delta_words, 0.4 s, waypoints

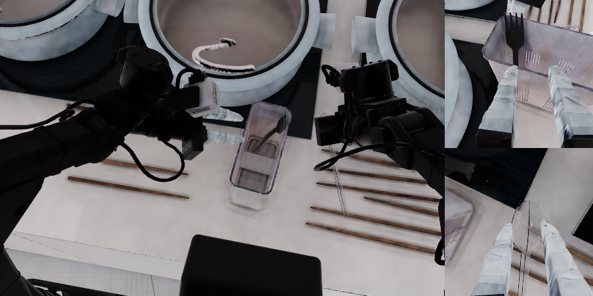R 191 804 314, -21 89 40, 97 13 22, 29. L 22 705 270, 91 41 3, 4 -1 -100, 30. Camera 884, 0 95 32, 100 0 0

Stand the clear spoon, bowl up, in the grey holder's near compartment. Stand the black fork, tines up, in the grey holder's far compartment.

R left 15 up 91 near 38 tipaway 19 ccw 15 tipleft 13 close 29 L left 57 down 20 near 19 tipaway 3 cw 3 tipleft 22 close 6
